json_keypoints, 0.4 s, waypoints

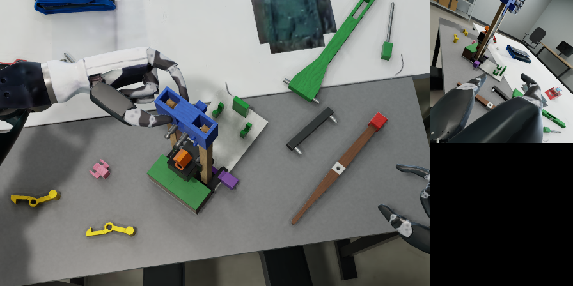R 320 -249 177, 52 84 -16, 77 -38 51, 56, tips 20 83 175, 23 156 191, 2 93 123, -16 98 125, -34 101 121. L 434 48 306, -68 -73 -4, 72 -68 10, 25, tips 11 92 169, 14 138 180, 20 94 118, 37 92 111, 53 94 119. Camera 182 26 1018, 27 -3 -96, -11 -99 0
{"right": {"points": [257.2, -349.3, 195.9, 290.8, -234.3, 157.3, 349.4, -263.5, 196.0], "thumb": [20.5, 83.3, 175.4], "index": [22.8, 156.3, 190.5], "middle": [1.7, 92.9, 122.9], "ring": [-16.2, 98.4, 124.7], "little": [-34.2, 100.8, 120.9]}, "left": {"points": [515.8, 135.2, 310.8, 450.0, 32.5, 308.1, 417.5, 63.2, 303.9], "thumb": [10.6, 92.0, 169.0], "index": [13.7, 138.0, 180.5], "middle": [20.0, 93.8, 117.8], "ring": [37.0, 92.0, 110.6], "little": [53.1, 93.9, 118.6]}}

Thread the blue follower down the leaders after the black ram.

{"right": {"points": [257.1, -349.3, 195.8, 290.0, -234.0, 156.6, 349.9, -263.8, 196.4], "index": [22.7, 154.9, 190.6], "ring": [-16.2, 98.4, 124.5]}, "left": {"points": [514.5, 137.3, 258.5, 440.7, 42.3, 251.7, 426.0, 55.9, 251.7], "thumb": [11.6, 91.9, 168.9], "index": [13.7, 137.3, 180.3]}}
